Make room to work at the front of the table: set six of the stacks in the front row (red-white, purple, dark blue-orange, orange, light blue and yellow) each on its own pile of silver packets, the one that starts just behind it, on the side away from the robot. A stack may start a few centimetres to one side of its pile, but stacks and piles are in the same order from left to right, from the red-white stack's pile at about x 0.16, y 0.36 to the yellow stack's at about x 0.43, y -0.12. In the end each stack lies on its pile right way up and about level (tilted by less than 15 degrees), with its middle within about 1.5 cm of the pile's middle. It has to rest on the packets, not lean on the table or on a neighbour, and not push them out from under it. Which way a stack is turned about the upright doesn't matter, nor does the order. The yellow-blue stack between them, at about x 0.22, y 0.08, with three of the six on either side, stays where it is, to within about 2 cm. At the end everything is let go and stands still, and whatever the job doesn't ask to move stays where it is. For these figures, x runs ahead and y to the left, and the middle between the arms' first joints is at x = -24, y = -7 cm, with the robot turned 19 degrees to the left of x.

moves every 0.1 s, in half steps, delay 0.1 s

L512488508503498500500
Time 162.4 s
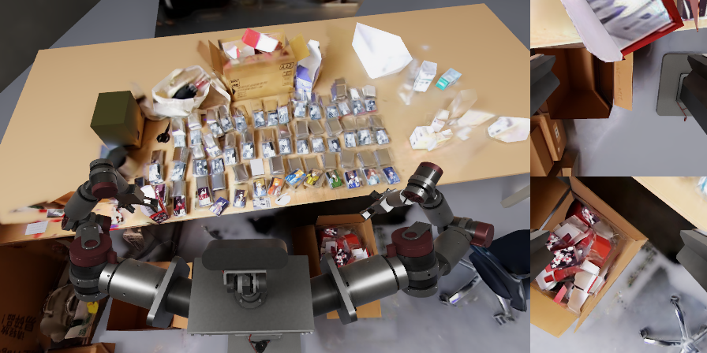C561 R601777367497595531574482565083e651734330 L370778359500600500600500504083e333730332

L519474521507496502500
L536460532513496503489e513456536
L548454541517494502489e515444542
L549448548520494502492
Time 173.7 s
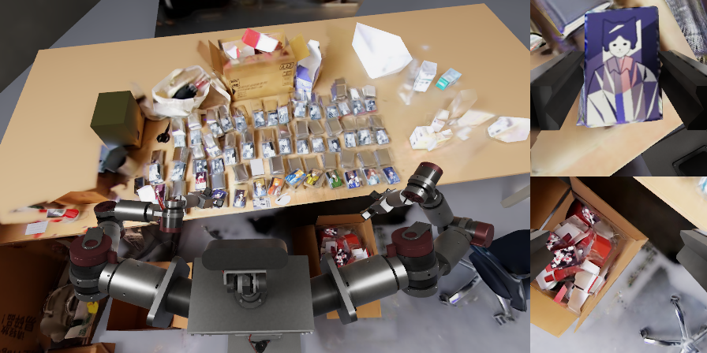C561 R601777367496595531574482565083e651734330 L437801391519585549593500464051e357737343

L502472534502480499490e538500516
L506490508
hold
hold
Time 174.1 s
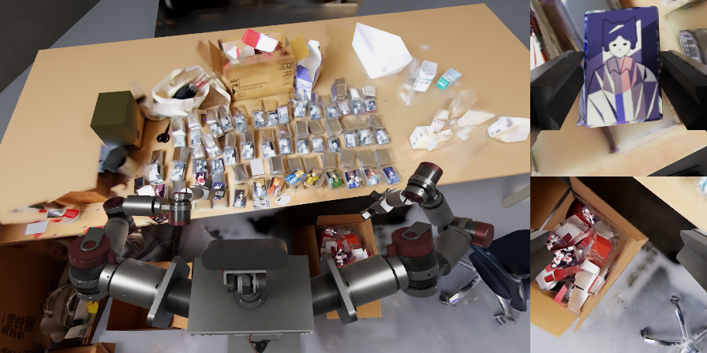C561 R601777367496595531574482565083e651734330 L437797396515585551596500472051e363736346

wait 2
L499502511500492500490
L496504521500486500490
L497506525500484500490
L497506525500484500490
L497506525500484500490
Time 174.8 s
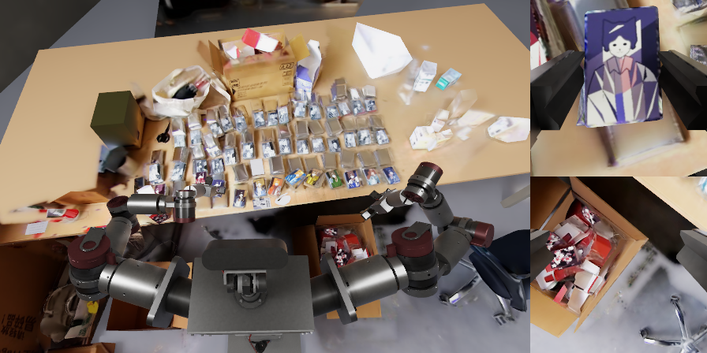C561 R601777367496595531574482565083e651734330 L437799401509585552599499483051e367736346

L496506527500484500490
L497506525500484500490
L497506525500484500490
L500508526500486500490
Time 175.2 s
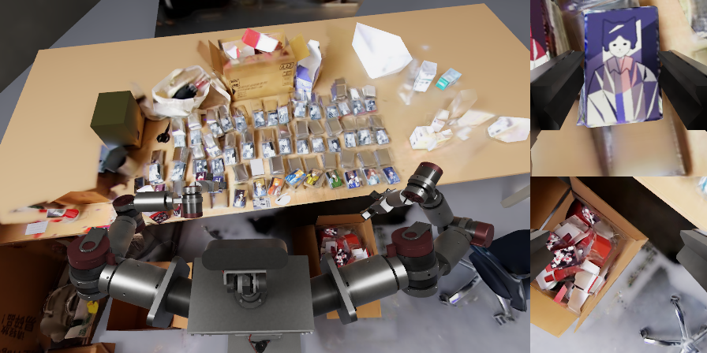C561 R601777367496595531574482565083e651734330 L435800406503585552600499496051e372736348

L497508525500484500490
L499510524500484500490
L500512523500486500490
L499514518500488500490
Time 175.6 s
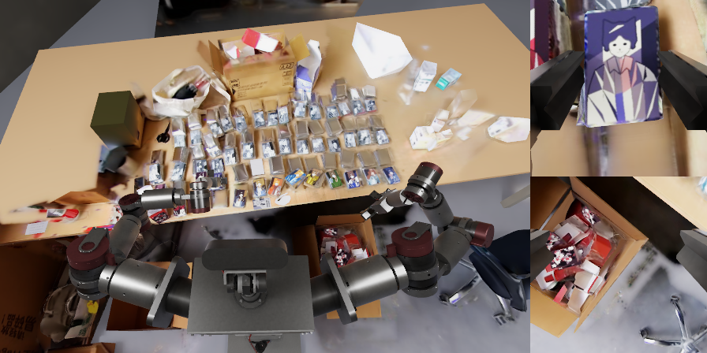C561 R601777367496595531574482565083e651734330 L434802412496585552600500507051e376736348

L498518517500488500490
L499520511500494500490
L503520503
L502512499500500500514
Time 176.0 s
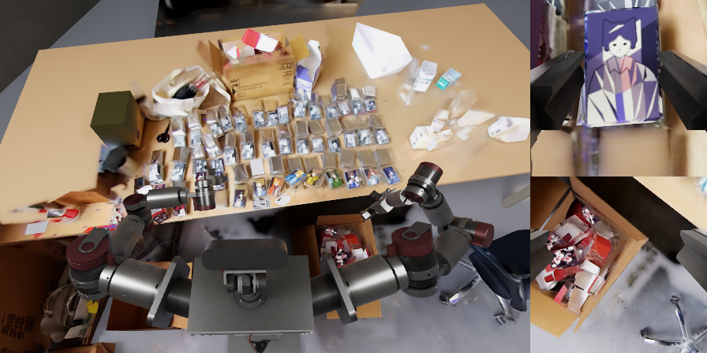C561 R601777367496595531574482565083e651734330 L434806414494585552599500512051e379736348

L499502498500500500513
L502488496500500500511
L506474495
L526462482503506500510
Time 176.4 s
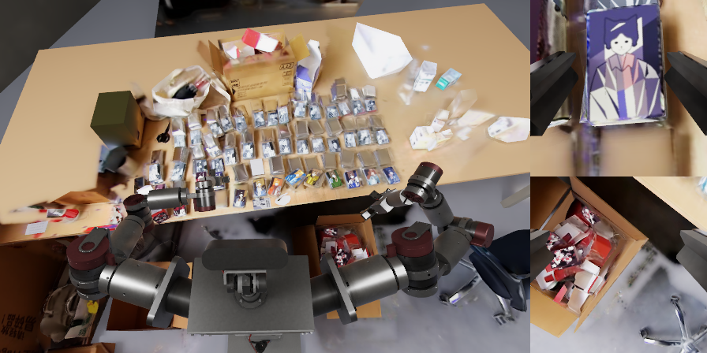C561 R601777367496595531574482565083e651734330 L434804414493585552599500512062e380736349

L545454469503510500510
L531472478502508499507
L512490493
hold
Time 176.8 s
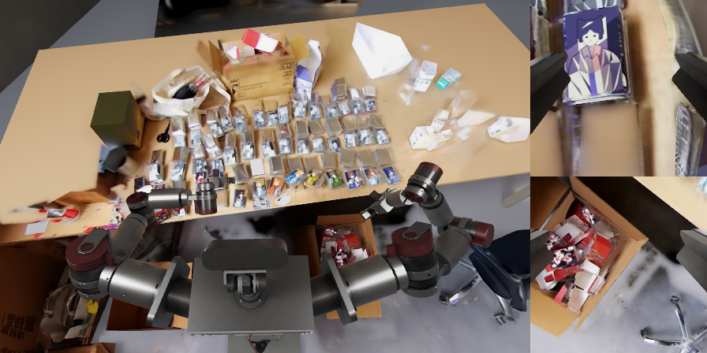C561 R601777367496595531574482565083e651734330 L441798409497584554600499506071e383735349

hold
hold
L548504467501510502500e530506496
L639504401507530502500e581518483
L664502378507538499500e594520476
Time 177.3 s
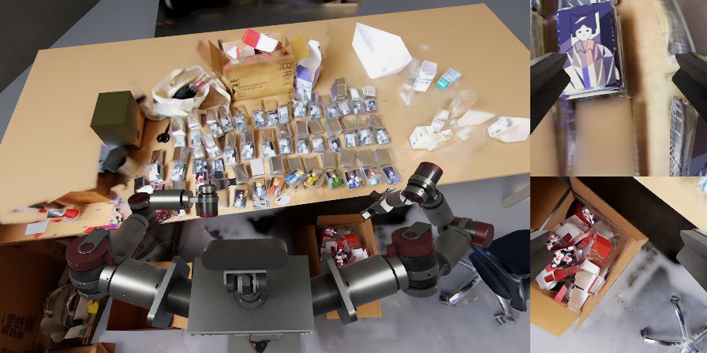C561 R601777367496595531574482565083e651734330 L452798401500583556600501499071e387736349

L590500427503522497500e550512486
L522498480
hold
hold
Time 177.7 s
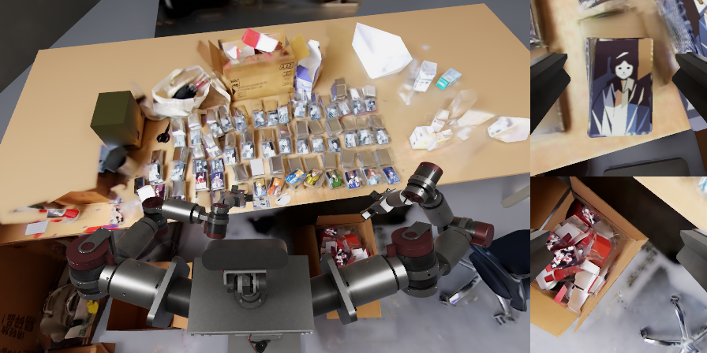C561 R601777367496595531574482565083e651734330 L464798392507582556599499488071e395738346

hold
L499510496
L498518491500498500500
L497524493
L499524496
L499526498
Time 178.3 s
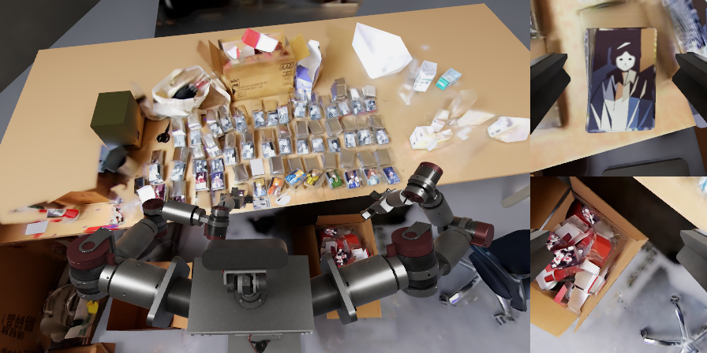C561 R601777367496595531574482565083e651734330 L464802390507582557599499489071e395740345

L500526500
L500524500
L499520498
L499510498500500500460
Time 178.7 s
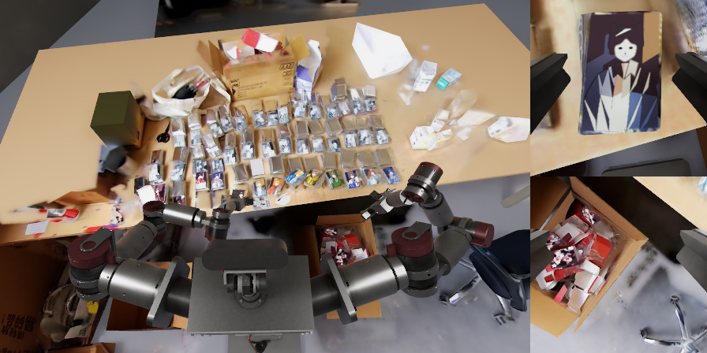C561 R601777367496595531574482565083e651734330 L464807390507582557599499489071e395741344

L500504500500500500460
L500500500500500500460
L498500501500500500460
L500500500500500500460
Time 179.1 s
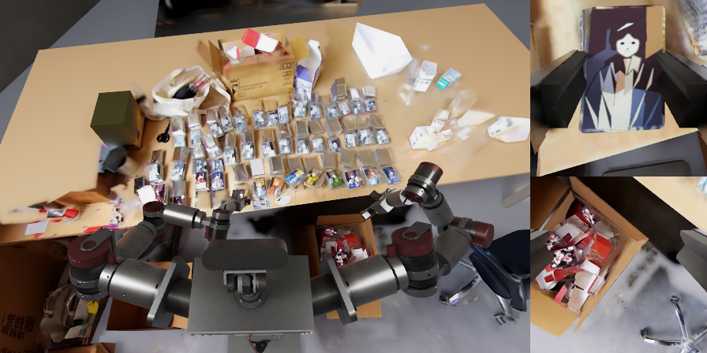C561 R601777367496595531574482565083e651734330 L464807391507582557599499489046e395741344

L500500500500500500460
L500484503
L499466506500498500490
L498454530500492500490
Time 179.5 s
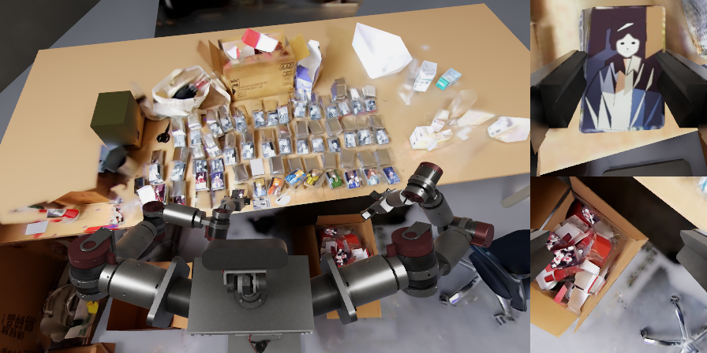C561 R601777367496595531574482565083e651734330 L463805391506582557600500490046e395740345

L497450554501490502490
L500450564500488500490
L501452566502488499490
L504470540502492499490
